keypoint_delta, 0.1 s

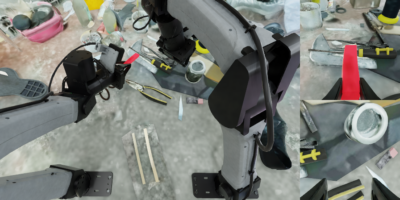R 97 408 330, 31 95 8, 67 -16 -73, 50. L -90 436 329, 53 39 76, 83 -5 -55, 19. Camera 551, -1 92 40, 100 1 0

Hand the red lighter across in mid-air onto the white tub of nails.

R496503502494500505503500500 L465493545456513526459511508
